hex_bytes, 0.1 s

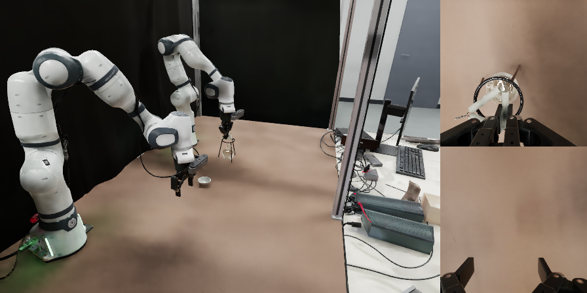R -155 655 1018, 0 100 0, -47 0 -88, 88. L 37 614 1561, 0 100 1, -54 1 -84, 10. Camera 767, 0 40 92, 100 0 0

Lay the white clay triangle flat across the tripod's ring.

8008008008008008000008047FF7FF800800800FF6
